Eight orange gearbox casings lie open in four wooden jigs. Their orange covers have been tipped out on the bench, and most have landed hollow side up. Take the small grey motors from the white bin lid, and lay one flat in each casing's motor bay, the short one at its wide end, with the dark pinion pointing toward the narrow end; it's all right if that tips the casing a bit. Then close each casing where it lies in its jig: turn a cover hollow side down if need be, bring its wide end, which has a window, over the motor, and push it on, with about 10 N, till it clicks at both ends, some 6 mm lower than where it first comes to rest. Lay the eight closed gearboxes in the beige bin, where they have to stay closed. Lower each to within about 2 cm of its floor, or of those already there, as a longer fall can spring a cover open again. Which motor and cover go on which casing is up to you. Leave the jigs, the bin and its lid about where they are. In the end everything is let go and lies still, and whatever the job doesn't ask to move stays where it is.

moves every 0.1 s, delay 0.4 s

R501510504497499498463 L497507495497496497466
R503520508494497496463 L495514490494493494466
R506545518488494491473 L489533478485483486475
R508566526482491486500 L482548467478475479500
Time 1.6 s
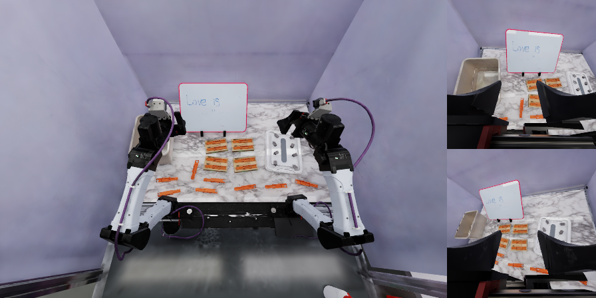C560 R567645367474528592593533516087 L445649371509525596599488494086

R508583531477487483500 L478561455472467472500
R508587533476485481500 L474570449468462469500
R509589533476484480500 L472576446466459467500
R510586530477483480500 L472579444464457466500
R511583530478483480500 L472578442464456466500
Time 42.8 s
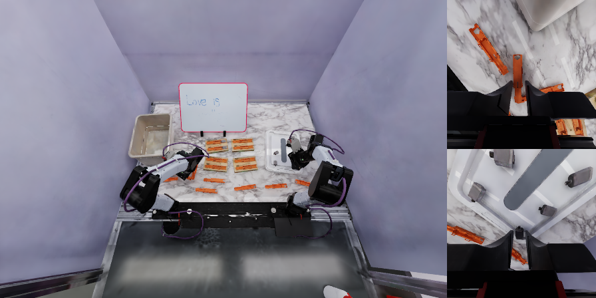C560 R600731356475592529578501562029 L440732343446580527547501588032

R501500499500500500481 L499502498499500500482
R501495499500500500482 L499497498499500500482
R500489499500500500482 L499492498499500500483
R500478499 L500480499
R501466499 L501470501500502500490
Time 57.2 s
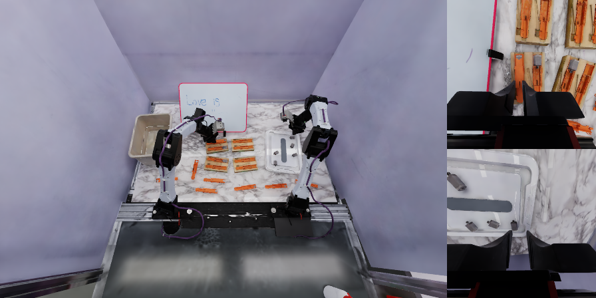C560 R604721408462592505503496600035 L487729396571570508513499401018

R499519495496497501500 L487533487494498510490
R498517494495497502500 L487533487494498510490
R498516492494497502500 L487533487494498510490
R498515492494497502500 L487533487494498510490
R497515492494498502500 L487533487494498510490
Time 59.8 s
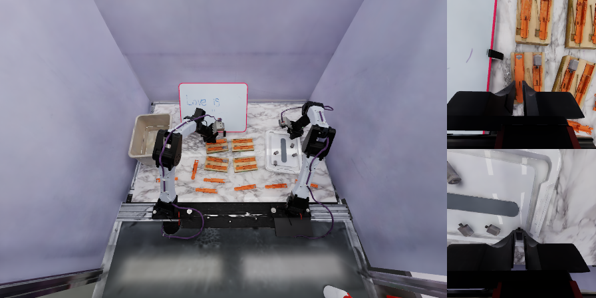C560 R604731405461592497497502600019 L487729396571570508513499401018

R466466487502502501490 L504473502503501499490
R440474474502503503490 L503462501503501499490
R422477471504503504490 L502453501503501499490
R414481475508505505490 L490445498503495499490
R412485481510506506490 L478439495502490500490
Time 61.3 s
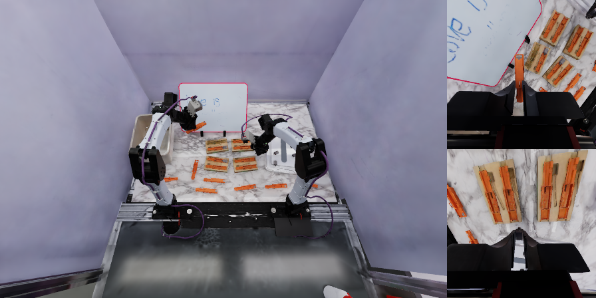C560 R543723370457590493499507600019 L457691396559569542557500418018

R417494485506512510490 L406498489502451503490
R425500489505511510490 L407506492503451503490
R443508499505510508490 L422522496504459503490
R458510508506509508490 L437535498505467504490
R470503514506507508490 L462554500505479505490
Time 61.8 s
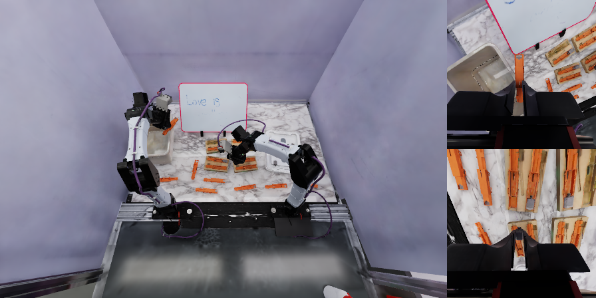C560 R511723355451587496502505600019 L424683391529573562592497460018

R477499516506505508490 L477564504507487506490
R482498512505503507490 L485566507508492508490
R484498510505502506490 L486564510510495508490
R486498509504502505490 L484548515511496509490
R487498508504501505490 L484540516510496509490
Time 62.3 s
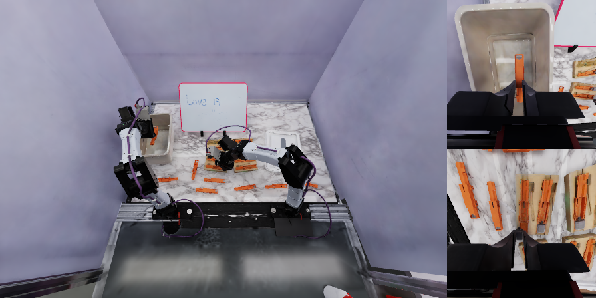C560 R498727350449586501509504600019 L402701386504576565600494500018

R487498507504501505490 L484524515509496508490
R488498507504501504490 L484511513509496508490
R491499505503501503490 L486501511508497508490
R494499503 L487498507506497507490
R497499502 L489499504504497506490
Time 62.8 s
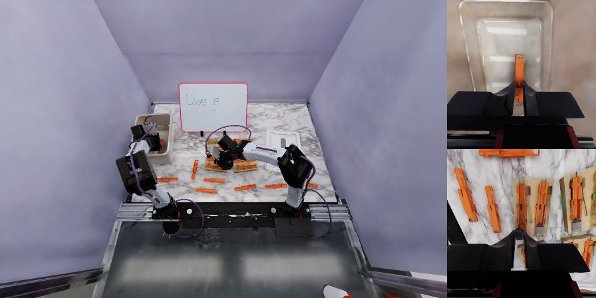C560 R497728351448585503510503599019 L402727384503576565600494503018

L490501501502497505490
L491502500502497505490
L492502500501497505490
L493502500501497504490
L494500500501498503490
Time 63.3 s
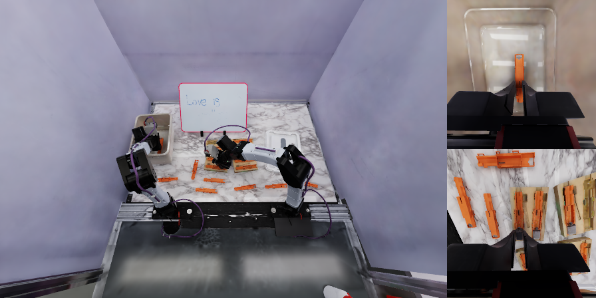C560 R494727353445583506511500599019 L400728387500572570600496503018

L496499501
hold
hold
hold
hold
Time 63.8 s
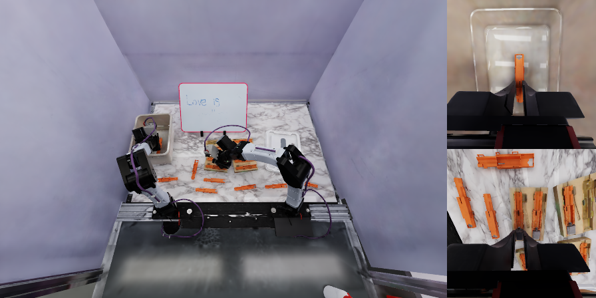C560 R494727353445583506512500599019 L398728387496571570600500505018

hold
R502503500499499501490 L501500499500500500514
R503506501 L501500499500500500513
R504509501498499502490 L501492500500500500512
R504509503498499503490 L501485500
R501506504499499504490 L501462501
R500502504499499504490 L500438503
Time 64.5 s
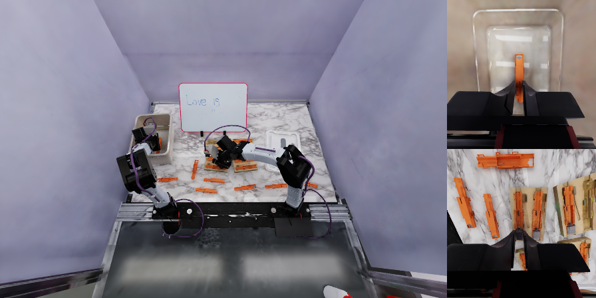C560 R494728353445583506512500599019 L398728387495571571600500506023

R500500504500498504490 L499411507
R501501503500498503490 L501400505
R503501502 L513415489495504500500
R505501502 L524435473490507499500
R506501502 L545465450483515499500
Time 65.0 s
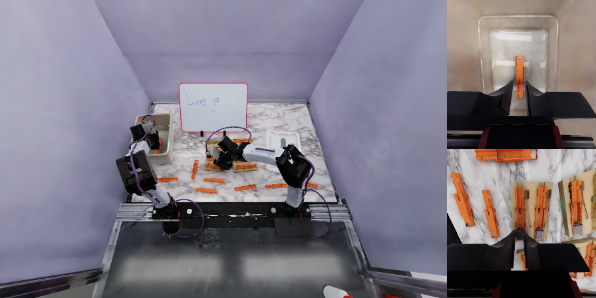C560 R495730352445583504511502599019 L398724387496572570600500506030

R508501502 L560482434479522501500
R508501502 L571491426478530503500
R507501502 L573491423478534504500
R507501502 L561487434477539504500
R507501502 L549484444475542504500
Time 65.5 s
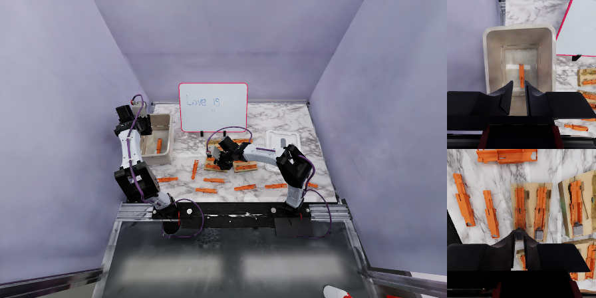C560 R495730352443582504511503599019 L400689386496570571600504501030

R507501502 L531481463478539503522
R505500501 L521486473480535501522
R500497500 L515496476484525499517
R499495500 L513499480488517497500
R498495500 L513500482492510496500
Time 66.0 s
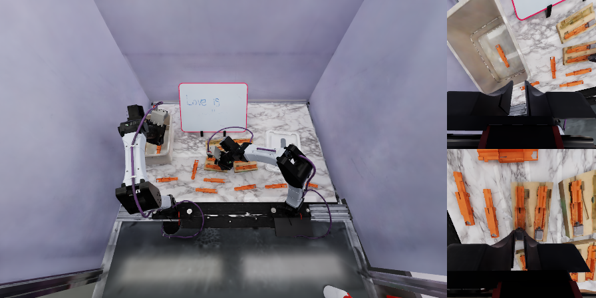C560 R496731352442582503510503599019 L421682367515584552592508461032

R499495500 L512498487495507496500
R498495500 L511498492497505496500
R499495501 L510497494497504496500
R499496501 L509497495498503497500
R499496501 L507498497499502498500
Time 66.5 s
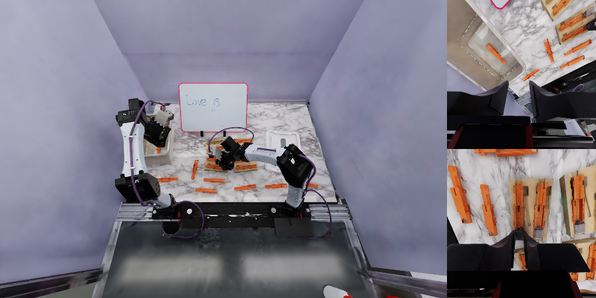C560 R497731352443582503510503599019 L423680363522591536581504442051

R498497501 L505500498
R498498501 L502501499
R498498502
R499498502
R499499502
